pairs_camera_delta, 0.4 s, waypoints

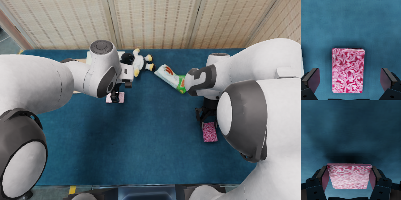R 270 113 867, 4 86 50, 100 -5 1, 53. L -153 -36 879, -1 39 92, 1 92 -39, 78. Camera 875, 0 -38 -92

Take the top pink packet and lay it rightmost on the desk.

R: position x=+0 y=+3 z=+8 rotation rx=+0.0 ry=+0.1 rz=+0.0 grip=-10 | L: position x=+4 y=+18 z=+49 rotation rx=+0.2 ry=+1.2 rz=+1.7 grip=+1
